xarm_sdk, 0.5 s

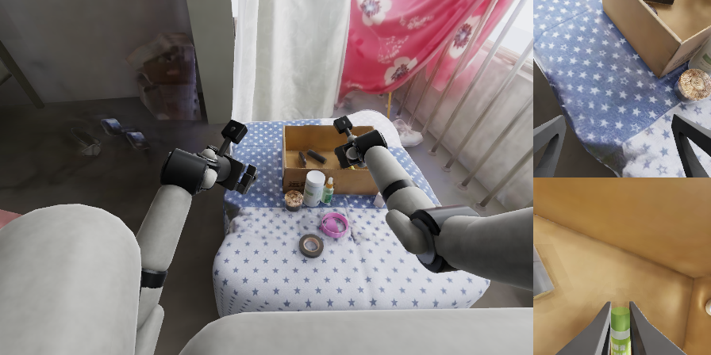R 710 -208 40, 68 -1 -74, 27 -93 26, 14. L 545 118 135, 61 -41 -67, -57 -82 -2, 89. Base. Camera 65 62 597, 70 -2 -71, -2 -100 1
right.set_servo_cartesian([710.2, -207.8, 40.0, 160.5, -38.7, 28.5])
right.set_gripper_position(129)
left.set_servo_cartesian([545.2, 118.1, 135.2, -178.6, -47.7, -35.9])
left.set_gripper_position(842)
base.move(0.0, 0.0, 0.0)

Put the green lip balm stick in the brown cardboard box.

right.set_servo_cartesian([711.0, -207.9, 41.0, 160.3, -38.7, 28.6])
right.set_gripper_position(503)
left.set_servo_cartesian([545.1, 118.2, 134.9, -178.6, -47.7, -35.9])
base.move(0.1, 0.0, 0.0)
